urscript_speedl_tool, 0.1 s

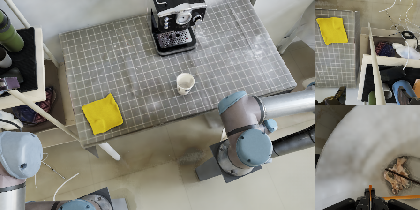R 507 1519 291, -33 92 -23, 64 40 66, 4. L -431 585 265, -17 88 45, -94 -1 -33, 87. Camera 1743, 0 93 36, 100 0 0

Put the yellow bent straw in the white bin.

speedl(in_tool([-0.006, 0.064, 0.136, 0.00, 0.00, 0.00]), a=5) # right
rq_move(255) # right
speedl(in_tool([0.000, 0.000, 0.000, 0.00, 0.00, 0.00]), a=5) # left
rq_move(0) # left
